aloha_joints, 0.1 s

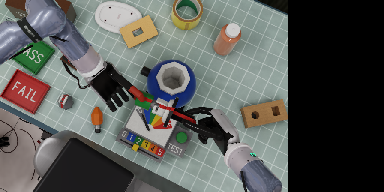R joints 44 -50 50 -101 119 27 -97, 393 -59 297, -4 100 0, 69 3 -72, 25, tips -13 73 144, -28 113 143, -27 76 81, -46 83 80, -63 89 75. L joints -61 -79 -74 -57 -114 89 90, 381 51 294, 7 -100 3, 2 -3 -100, 35, tips 13 66 144, 28 117 141, 26 80 79, 43 81 74, 61 89 69. Camera 230 -36 1109, 19 10 -98, 47 -88 0
[-1.058, -1.384, -1.297, -0.996, -1.984, 1.556, 1.574, 0.35, 0.013, 0.066, 0.144, 0.028, 0.117, 0.141, 0.026, 0.080, 0.079, 0.043, 0.081, 0.074, 0.061, 0.089, 0.069, 0.774, -0.880, 0.876, -1.762, 2.076, 0.476, -1.695, 0.25, -0.013, 0.073, 0.144, -0.028, 0.113, 0.143, -0.027, 0.076, 0.081, -0.046, 0.083, 0.080, -0.063, 0.089, 0.075]

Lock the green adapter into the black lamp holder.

[-1.073, -1.394, -1.296, -0.998, -1.980, 1.547, 1.564, 0.00, 0.013, 0.066, 0.144, 0.028, 0.117, 0.141, 0.026, 0.080, 0.079, 0.043, 0.081, 0.074, 0.061, 0.089, 0.069, 0.774, -0.880, 0.876, -1.762, 2.076, 0.476, -1.696, 0.00, -0.013, 0.072, 0.144, -0.028, 0.112, 0.142, -0.027, 0.076, 0.081, -0.046, 0.083, 0.080, -0.063, 0.089, 0.075]
